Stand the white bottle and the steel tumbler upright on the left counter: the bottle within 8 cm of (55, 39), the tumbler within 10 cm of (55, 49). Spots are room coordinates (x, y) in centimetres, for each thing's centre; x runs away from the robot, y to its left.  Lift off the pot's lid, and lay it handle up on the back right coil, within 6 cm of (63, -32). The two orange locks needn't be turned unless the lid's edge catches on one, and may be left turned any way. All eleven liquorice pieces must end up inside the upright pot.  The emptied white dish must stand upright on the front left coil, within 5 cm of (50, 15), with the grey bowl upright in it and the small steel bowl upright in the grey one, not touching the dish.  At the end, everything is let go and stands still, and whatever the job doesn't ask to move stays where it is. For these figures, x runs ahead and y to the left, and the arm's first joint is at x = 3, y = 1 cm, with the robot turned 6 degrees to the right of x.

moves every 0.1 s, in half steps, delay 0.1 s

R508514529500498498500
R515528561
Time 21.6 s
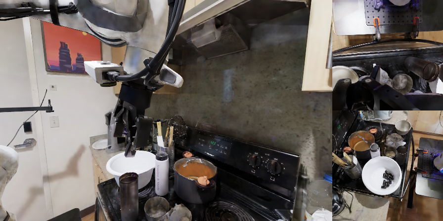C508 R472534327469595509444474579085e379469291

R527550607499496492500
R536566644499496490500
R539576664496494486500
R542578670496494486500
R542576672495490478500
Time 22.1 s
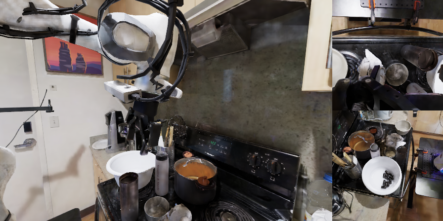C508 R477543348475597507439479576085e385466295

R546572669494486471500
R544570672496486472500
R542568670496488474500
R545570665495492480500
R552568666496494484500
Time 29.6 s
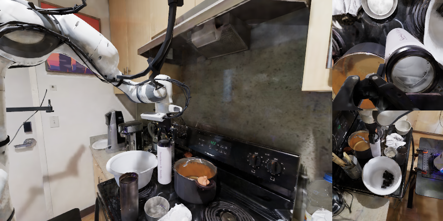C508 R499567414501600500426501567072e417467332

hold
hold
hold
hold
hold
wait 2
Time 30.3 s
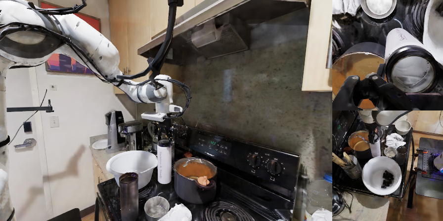C508 R499567414501600501426500567072e417467332

hold
R488470484500498500490
R477440465500496500490
R454396446500494500490
R436360432502492500490
R414338435502490498490
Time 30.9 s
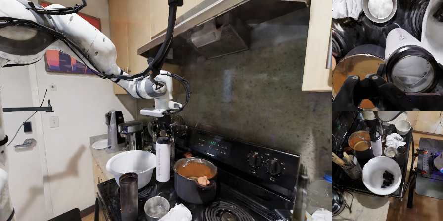C508 R497560411499600500425500566072e414466328

R397332446502490498490
R381342474501490496490
R373354502501488496490
R368374537502488498490
R369390563500492498490
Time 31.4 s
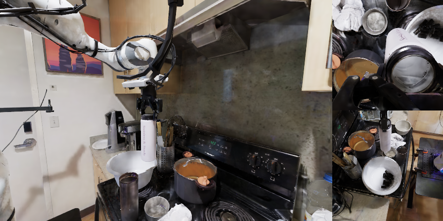C508 R478529405499600501419499559072e400463315

R373410589500494498490
R380424608500496498490
R386440625498498498490
R392450636498498498490
R398466650498500498490
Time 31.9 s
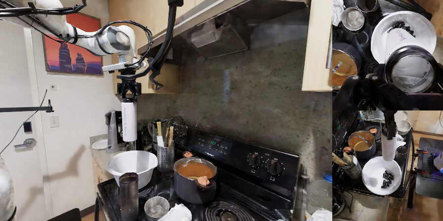C508 R452512421500600502414499551072e397463316

R401476657498500500490
R403498659498500500490
R405514661498498498490
R415546655497498496490
R422572648497498494490
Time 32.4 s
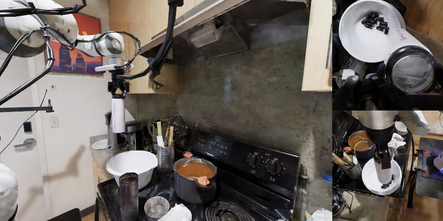C508 R430510448498600502411497545072e403466333

R436606632497498494490
R449630622501498494490
R466652602503500494490
R477664582503500494490
R488674558503500494490
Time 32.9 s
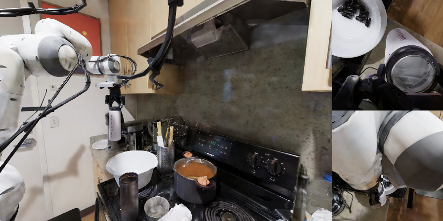C508 R418532469497600499408498540072e408473351

R493680539503500492490
R499682522505500491490
R504682512505500491490
R506680503505500491490
R512678498503500492490
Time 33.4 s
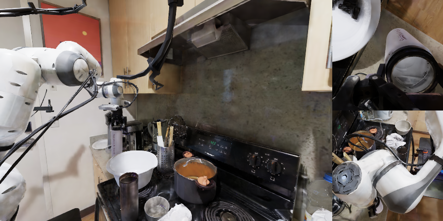C508 R417567477497600499407497537072e411478359

R510650497503502492490
R506624497505502491490
R502580498505502491490
R498548498505502491490
R496526499505504491490
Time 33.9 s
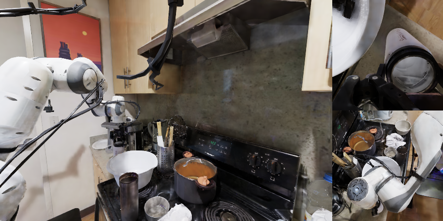C508 R419593476497600498407498536072e414484366

R496516499505504491490
R496514499505504491490
R498516498505504491490
R498516498505504493490
R498516498505504493490
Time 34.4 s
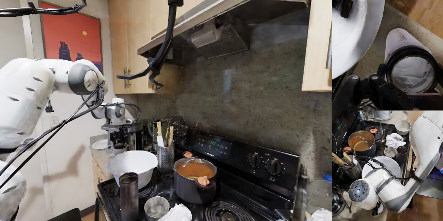C508 R419596476497600498407498536072e414485367

R498512498505504493490
R495508497505504493490
R495504497505504491490
R495504497503502492490
R495504497503502492490
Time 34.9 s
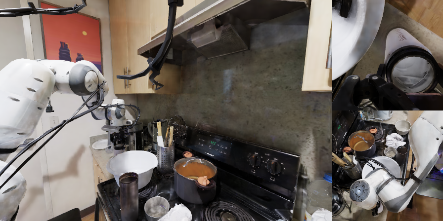C508 R419598477497600499407498536072e414485367

R495504497503504494490
R495504497503504494490
R497504496503504494490
R497504496503504494490
R497504496503504494490
R497504496503504494490
R497504496503504494490
R497504496503502494490
R497504494503502494490
R499504492
R501502492
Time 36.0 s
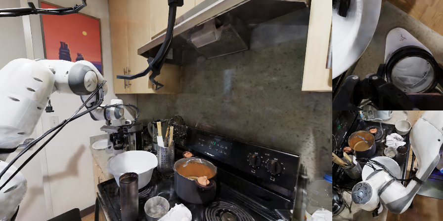C508 R418598477499600500407499537072e413485367

R503502492
R503502492
R503502492
R503502492500500498514
R503502494500500498514
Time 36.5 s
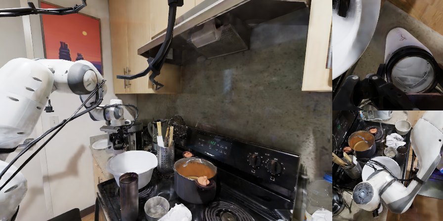C508 R418598477500600501407500538072e413484366

R503502494500500500514
R501502496500500500508
R499500496
R497498496
R497498496
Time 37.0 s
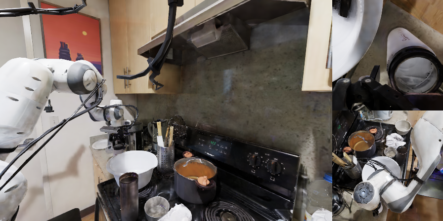C508 R419598476500600501407500538085e413484366

R497498496
R497498496
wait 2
R498472500
R498444500
R510422468498504500493
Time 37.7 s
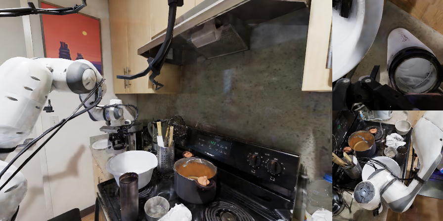C508 R419597476501600501407500538085e412483365

R521412434496508503493
R534428386496516503479
R547450346497524505485
R554468321497532505469
R556476312499538504478
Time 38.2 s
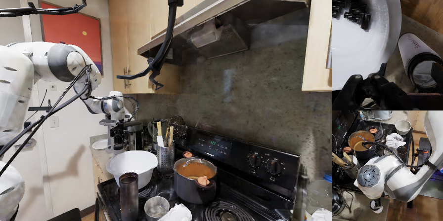C508 R425584463501600501411501545065e410474352

R557480314500534502477
R555480317502528502483
R554480321504522501490
R554480325504514501500
R557480328504508501500
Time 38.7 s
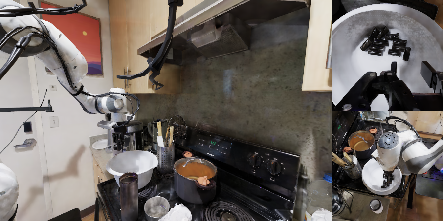C508 R438581430501600498422502562039e403465329

R557478332505506503500
R558478334506504503500
R556478337506504503500
R548480356
R541480373
